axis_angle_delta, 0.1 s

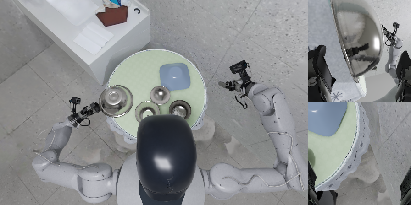R 483 -355 233, 70 36 -62, 45 -89 0, 120. L 410 365 27, 55 -82 15, -21 4 98, 90. Camera 43 14 1142, 32 1 -95, 0 -100 -1

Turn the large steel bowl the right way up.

right position: 0.0 0.0 0.0; rotation: -0.35 0.69 -0.63 0.1
left position: 0.3 -1.4 0.2; rotation: -0.83 -0.54 0.14 0.6; gripper: 9.0
